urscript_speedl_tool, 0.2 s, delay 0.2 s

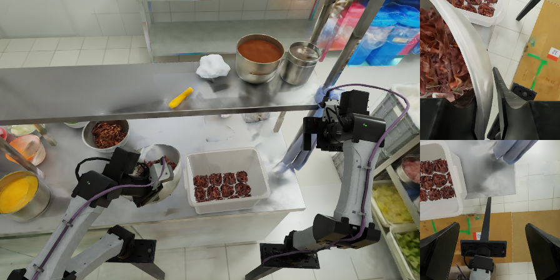R 367 666 430, 0 86 51, 100 2 -2, 87. L -154 769 300, 60 76 24, 39 -2 -92, 17. Camera 1117, 2 83 56, 100 -3 0

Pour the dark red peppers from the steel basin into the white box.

speedl(in_tool([0.000, 0.000, 0.000, 0.00, 0.00, 0.00]), a=5) # right
rq_move(0) # right
speedl(in_tool([0.001, 0.002, 0.000, 0.00, -0.01, -0.01]), a=5) # left
rq_move(255) # left
